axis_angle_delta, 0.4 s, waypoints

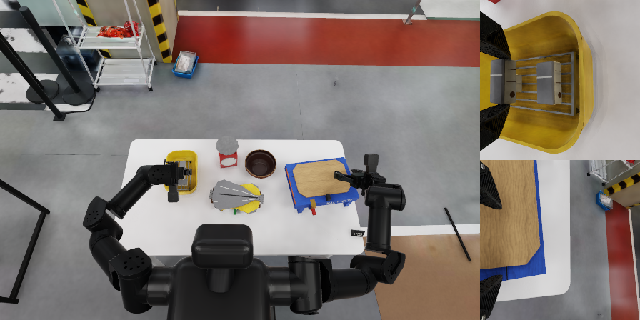R 540 -545 175, 68 21 -71, 16 -98 -14, 82. L 577 237 74, 48 0 -88, -2 100 -1, 58. Camera -88 -32 1374, 49 -2 -87, 0 -100 2

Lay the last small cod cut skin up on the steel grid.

right position: 0.0 0.0 0.0; rotation: -0.95 -0.05 0.32 0.5; gripper: 8.2
left position: -0.1 0.3 -3.8; rotation: -0.07 0.44 0.90 0.6; gripper: 4.5
